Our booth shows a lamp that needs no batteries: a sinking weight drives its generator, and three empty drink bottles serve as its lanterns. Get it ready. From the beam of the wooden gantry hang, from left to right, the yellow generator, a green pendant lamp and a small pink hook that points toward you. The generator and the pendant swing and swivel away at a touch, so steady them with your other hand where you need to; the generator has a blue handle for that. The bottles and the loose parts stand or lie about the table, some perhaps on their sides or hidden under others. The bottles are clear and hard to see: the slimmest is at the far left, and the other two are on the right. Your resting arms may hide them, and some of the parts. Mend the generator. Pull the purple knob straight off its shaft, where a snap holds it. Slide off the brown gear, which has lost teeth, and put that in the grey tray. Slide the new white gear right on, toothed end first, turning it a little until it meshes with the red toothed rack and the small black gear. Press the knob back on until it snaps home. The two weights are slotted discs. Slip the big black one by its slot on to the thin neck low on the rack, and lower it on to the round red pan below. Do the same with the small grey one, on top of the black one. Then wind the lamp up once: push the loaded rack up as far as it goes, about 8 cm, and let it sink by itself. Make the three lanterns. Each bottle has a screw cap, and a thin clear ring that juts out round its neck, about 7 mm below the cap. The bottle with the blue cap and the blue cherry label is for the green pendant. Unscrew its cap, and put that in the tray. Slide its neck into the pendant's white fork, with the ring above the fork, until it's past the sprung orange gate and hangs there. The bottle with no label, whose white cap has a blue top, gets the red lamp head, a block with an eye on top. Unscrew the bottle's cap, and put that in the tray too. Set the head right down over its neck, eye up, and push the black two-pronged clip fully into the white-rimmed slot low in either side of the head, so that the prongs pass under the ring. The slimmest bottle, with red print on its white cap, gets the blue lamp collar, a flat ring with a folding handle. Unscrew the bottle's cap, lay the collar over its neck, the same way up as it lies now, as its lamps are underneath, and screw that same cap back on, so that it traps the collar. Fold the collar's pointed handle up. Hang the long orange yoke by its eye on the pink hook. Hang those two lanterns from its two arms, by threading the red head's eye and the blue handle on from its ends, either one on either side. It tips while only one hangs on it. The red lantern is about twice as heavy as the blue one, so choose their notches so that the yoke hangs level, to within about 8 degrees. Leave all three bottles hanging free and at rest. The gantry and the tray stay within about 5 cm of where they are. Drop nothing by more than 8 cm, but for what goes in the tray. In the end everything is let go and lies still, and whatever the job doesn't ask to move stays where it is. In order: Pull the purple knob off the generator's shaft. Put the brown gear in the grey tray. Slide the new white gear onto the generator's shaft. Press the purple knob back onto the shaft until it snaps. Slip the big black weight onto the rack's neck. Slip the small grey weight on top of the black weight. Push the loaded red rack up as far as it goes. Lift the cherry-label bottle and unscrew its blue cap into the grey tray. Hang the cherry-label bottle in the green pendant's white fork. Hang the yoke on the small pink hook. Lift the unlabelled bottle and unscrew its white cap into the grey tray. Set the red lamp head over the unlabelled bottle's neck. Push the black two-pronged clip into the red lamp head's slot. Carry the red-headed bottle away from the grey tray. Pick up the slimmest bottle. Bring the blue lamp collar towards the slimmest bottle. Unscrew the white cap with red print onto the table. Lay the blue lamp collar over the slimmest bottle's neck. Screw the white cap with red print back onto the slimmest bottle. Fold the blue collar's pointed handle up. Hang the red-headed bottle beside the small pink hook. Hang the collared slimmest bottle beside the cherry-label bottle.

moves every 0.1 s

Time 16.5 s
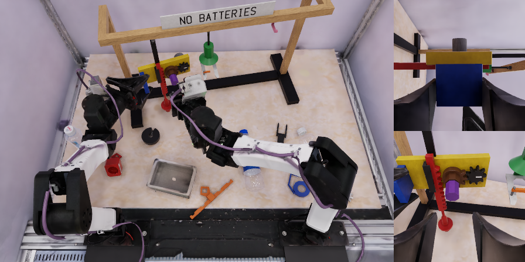C561 R477667378470497595595503530044 L450672391545500589500400500050

R494517499498500496500
R495515499498500496500
R497510500499500497500
R500503500
hold
